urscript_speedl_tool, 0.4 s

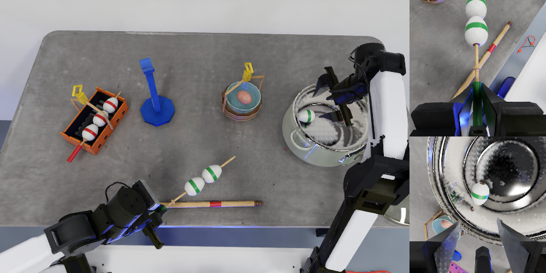R 341 686 449, -26 94 21, 24 28 -93, 57. L -96 720 158, 50 79 37, 60 0 -80, 13. Camera 852, 2 89 45, 100 -2 0

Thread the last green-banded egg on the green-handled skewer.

speedl(in_tool([0.041, 0.005, 0.052, 0.03, 0.02, 0.31]), a=5) # right
rq_move(88) # right
speedl(in_tool([0.000, 0.000, 0.000, 0.00, 0.00, 0.00]), a=5) # left
rq_move(255) # left
